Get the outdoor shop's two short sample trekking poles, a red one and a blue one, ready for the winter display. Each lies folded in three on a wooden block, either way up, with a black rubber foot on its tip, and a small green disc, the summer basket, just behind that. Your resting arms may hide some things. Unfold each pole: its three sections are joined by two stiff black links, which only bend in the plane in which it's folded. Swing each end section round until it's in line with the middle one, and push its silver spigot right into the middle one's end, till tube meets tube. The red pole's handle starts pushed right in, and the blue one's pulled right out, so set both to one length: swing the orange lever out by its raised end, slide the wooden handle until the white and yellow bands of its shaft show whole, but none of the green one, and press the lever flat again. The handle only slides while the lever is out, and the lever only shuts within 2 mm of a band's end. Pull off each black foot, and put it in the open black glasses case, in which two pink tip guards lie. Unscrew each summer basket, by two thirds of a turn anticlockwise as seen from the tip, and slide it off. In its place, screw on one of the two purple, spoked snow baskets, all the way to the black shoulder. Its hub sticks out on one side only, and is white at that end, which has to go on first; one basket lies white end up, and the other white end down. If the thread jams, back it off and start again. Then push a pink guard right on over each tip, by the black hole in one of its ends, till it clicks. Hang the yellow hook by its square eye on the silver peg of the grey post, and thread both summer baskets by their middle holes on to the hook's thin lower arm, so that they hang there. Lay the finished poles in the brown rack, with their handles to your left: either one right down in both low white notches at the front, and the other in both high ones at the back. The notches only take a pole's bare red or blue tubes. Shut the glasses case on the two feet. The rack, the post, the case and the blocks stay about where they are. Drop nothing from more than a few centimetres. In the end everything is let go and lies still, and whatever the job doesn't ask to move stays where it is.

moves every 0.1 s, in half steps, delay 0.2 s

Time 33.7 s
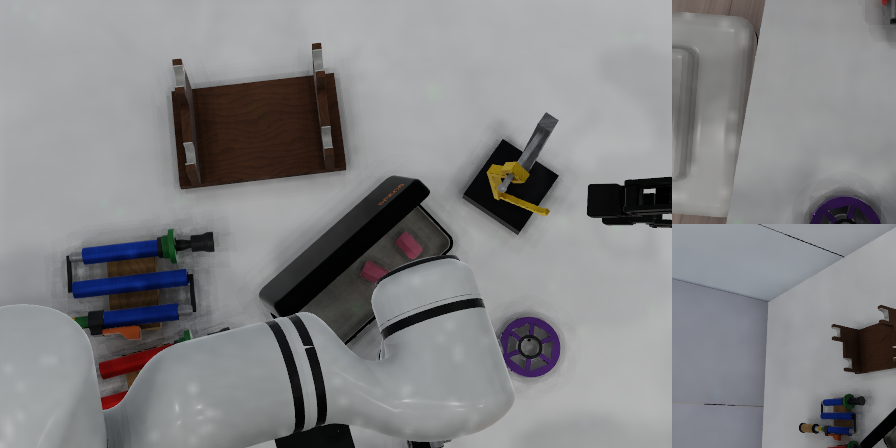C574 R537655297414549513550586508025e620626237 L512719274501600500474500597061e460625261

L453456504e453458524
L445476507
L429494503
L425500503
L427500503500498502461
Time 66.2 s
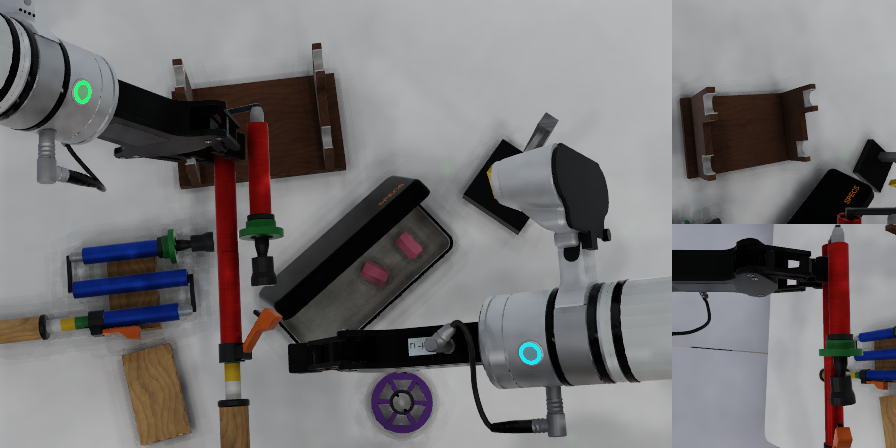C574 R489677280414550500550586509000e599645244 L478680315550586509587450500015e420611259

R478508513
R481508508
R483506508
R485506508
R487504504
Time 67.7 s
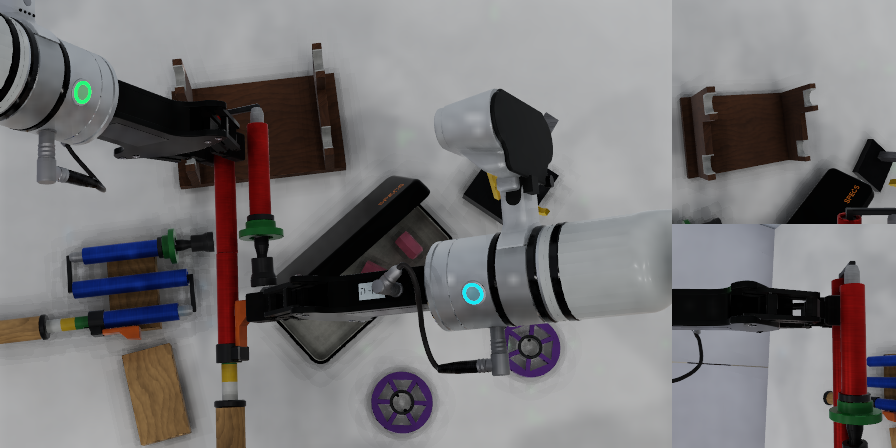C574 R482680286414550500550586509000e593646251 L478680315550586508587450500014e420611259

R504496501502500502500
R510492501
R510494501500502502528
R506498501500502502528
R502500500500500502522
R500498500498500500505
hold
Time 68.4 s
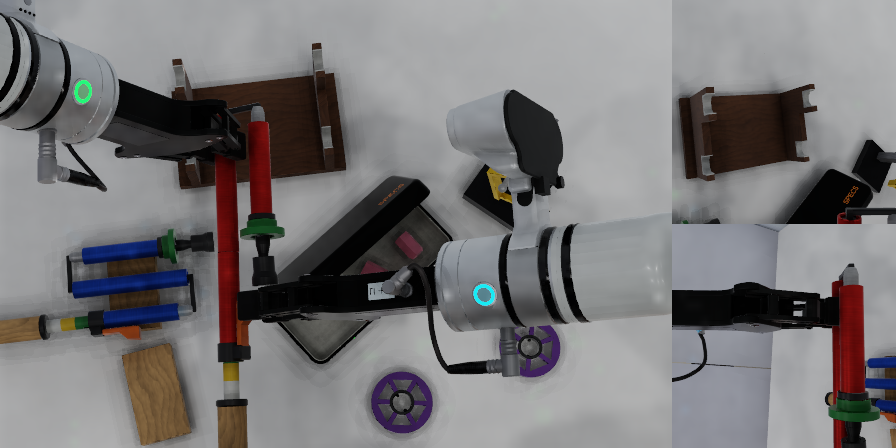C574 R483679286413549500549587510027e594646250 L478680315550586509587450500014e420611259

hold
hold
R501500510
R500500518
R499498520
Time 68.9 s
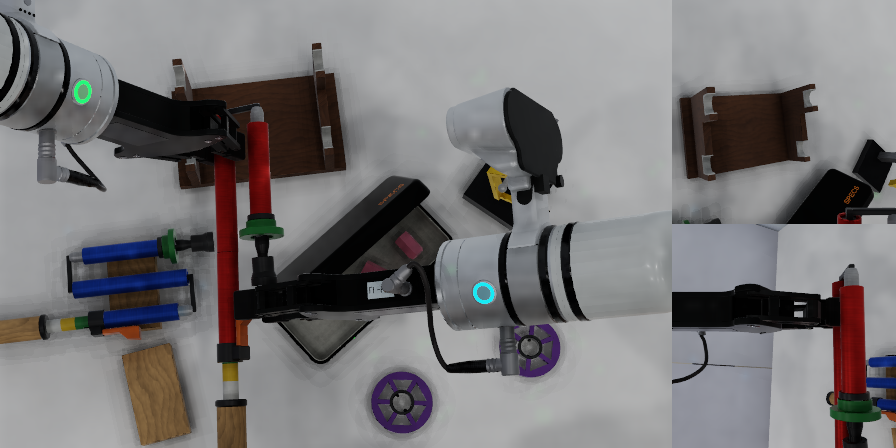C574 R483679287413549500549587509027e593646251 L478680315550586509587450500014e420611259

R499498510
R499498508
R499500510
R498498514
R498498514
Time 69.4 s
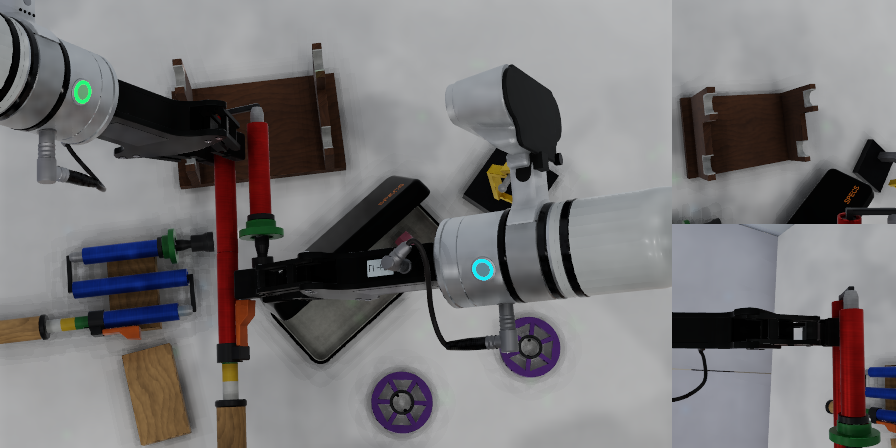C574 R483679290413549500549587509027e593645253 L478680315550586508587450500014e420611259

R499498510
R499500504500500500473
R500500502500500500473
R500500502500500500483
R500500500500500500484
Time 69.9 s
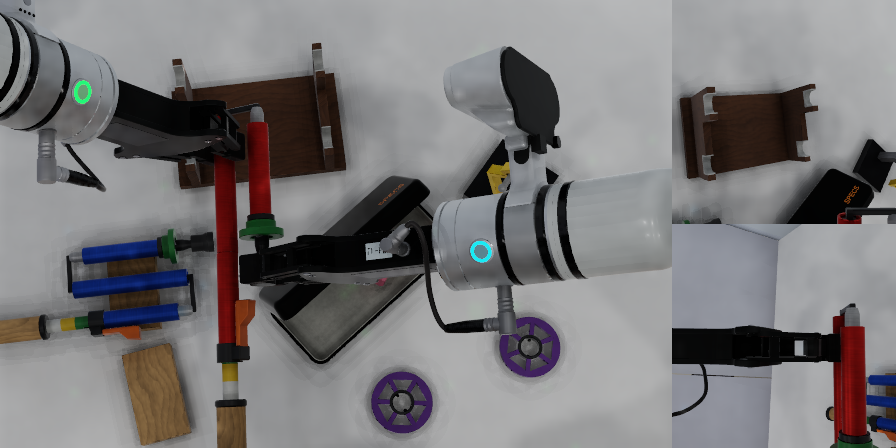C574 R483678292413549500549587509017e592645255 L478680315550586508587450500014e420611259

R500500500500500500484
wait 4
R508496499494494499490
R514492500490486499490
R513492494494488499490
R508496485498494500490
R505500474
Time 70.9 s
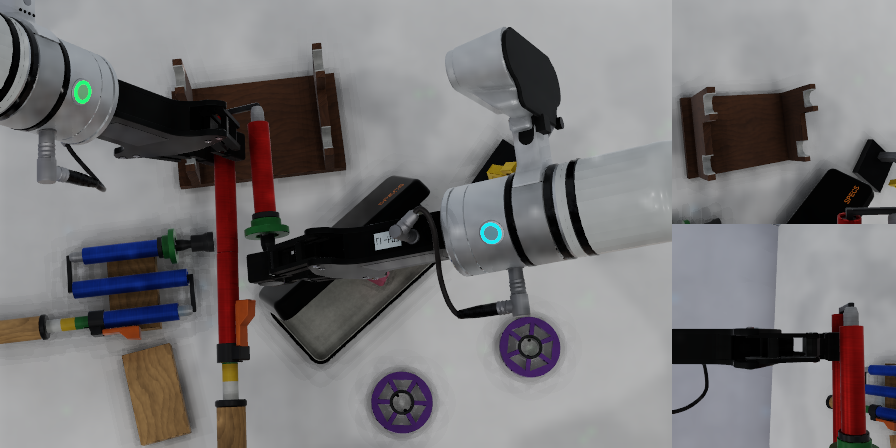C574 R485677292413549493549587509017e592643257 L478680315550586508587450500014e420611259

R504502468
R504502472
R504504486
R503502490
R501502490
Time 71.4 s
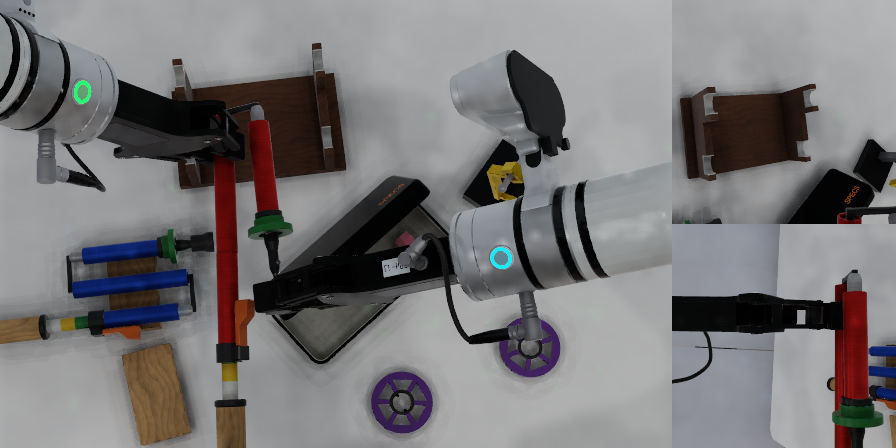C574 R486677287413549491548587509017e593643256 L478680315550586509587450500014e420611259

R502502486
R504502486
R502502486
R503504490
R501502496
